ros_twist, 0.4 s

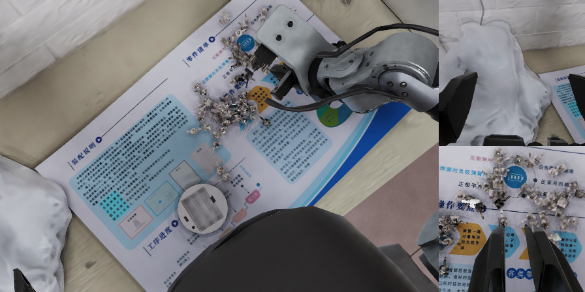R 261 -199 34, 56 8 -83, 22 -97 6, 16. L 220 225 173, 93 -20 -32, -21 -98 0, 82. Camera 115 13 717, 15 -12 -98, -60 -80 0

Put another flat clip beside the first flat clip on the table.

right_twist: {linear: {x: 0.006, y: 0.015, z: -0.020}, angular: {x: 0.10, y: 0.03, z: 0.15}}
right_gripper: {position: 0.015}
left_twist: {linear: {x: 0.000, y: 0.000, z: 0.000}, angular: {x: 0.00, y: 0.00, z: 0.00}}
left_gripper: {position: 0.082}
